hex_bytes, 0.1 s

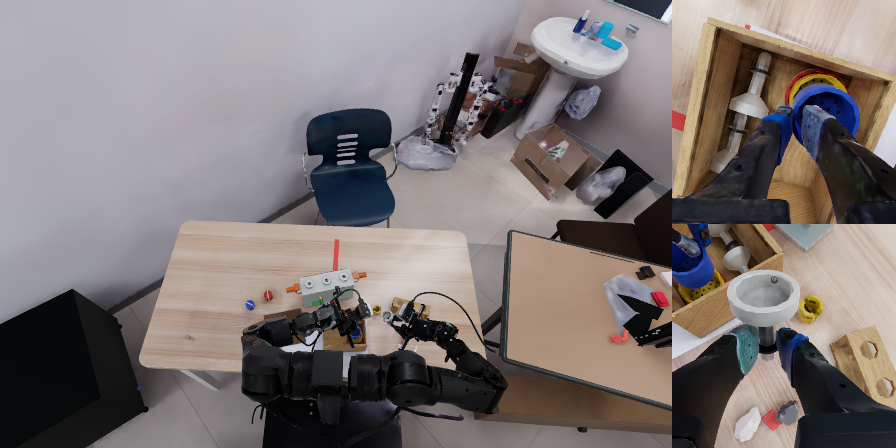R 190 1185 390, -68 61 41, 52 1 85, 12. L 65 1226 387, 39 91 14, 32 1 -95, 6. Camera 1321, 0 84 54, 100 -1 0

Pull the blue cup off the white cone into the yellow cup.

800800800800800800FFF8048007FB800800800FFF
